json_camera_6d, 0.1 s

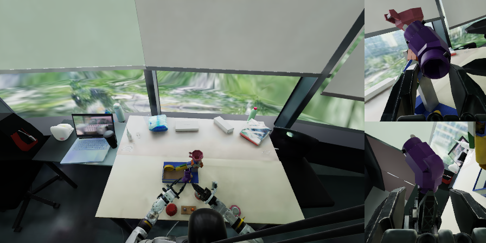R 56 333 854, -78 -58 25, 7 32 95, 45. L 4 320 866, 72 -64 26, 69 69 -21, 29. Camera 1016, 0 -70 -71
{"right": {"position": [0.056, 0.333, 0.854], "rotation": [0.627, -0.751, 0.206, 0.071, 0.319, 0.945], "gripper": 0.045}, "left": {"position": [0.004, 0.320, 0.866], "rotation": [0.050, -0.330, -0.942, 0.690, 0.694, -0.207], "gripper": 0.029}}

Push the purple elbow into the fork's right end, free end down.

{"right": {"position": [0.049, 0.334, 0.856], "rotation": [0.623, -0.753, 0.213, 0.080, 0.333, 0.940], "gripper": 0.046}, "left": {"position": [0.004, 0.320, 0.866], "rotation": [0.050, -0.330, -0.943, 0.691, 0.693, -0.206], "gripper": 0.000}}
